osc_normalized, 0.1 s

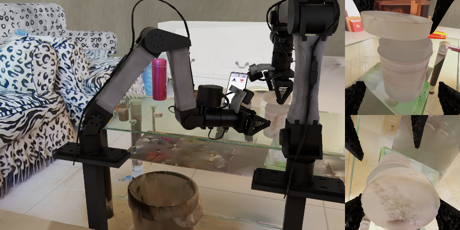R 317 -214 132, 10 3 -100, 94 32 10, 85. L 282 -168 61, 52 -85 -11, -85 -53 0, 93. Camera -756 -209 412, 90 29 -32, 31 -95 0

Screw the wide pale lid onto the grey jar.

[0.001, -0.001, 0.002, -0.001, -0.010, -0.003, 0.05, -0.001, -0.002, 0.002, 0.000, 0.000, 0.000, -1.00]
